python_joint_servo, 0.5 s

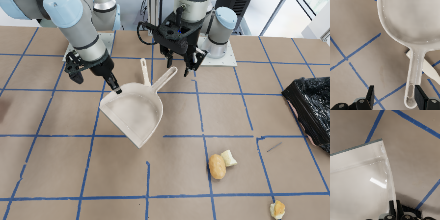R joints 98 -91 115 -119 -78 68, 441 -123 186, 5 22 -97, -86 -48 -15, 5. L joints -108 -90 -93 -84 89 16, 445 88 312, 4 -2 -100, -56 -83 0, 60. Camera 818 18 705, -49 6 -87, 2 100 6
right.servo_j([1.704, -1.594, 2.016, -2.074, -1.356, 1.181])
right.gripper.move(0.005)
left.servo_j([-1.886, -1.571, -1.632, -1.463, 1.559, 0.276])
left.gripper.move(0.060)

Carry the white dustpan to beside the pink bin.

right.servo_j([1.711, -1.590, 2.011, -2.079, -1.357, 1.186])
right.gripper.move(0.000)
left.servo_j([-1.973, -1.593, -1.648, -1.414, 1.551, 0.369])
